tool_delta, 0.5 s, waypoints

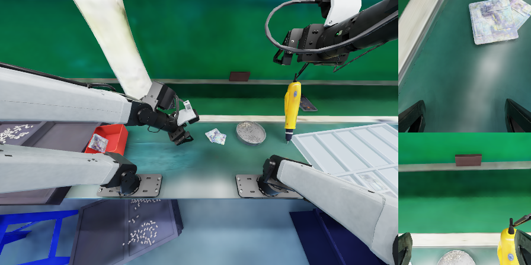R 272 121 363, -2 57 82, 100 2 1, 98. L -49 380 293, 53 80 30, 41 7 -91, 76. Camera 425, 0 80 61, 100 0 0

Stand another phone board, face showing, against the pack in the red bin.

R500500500 L567529534503538489501
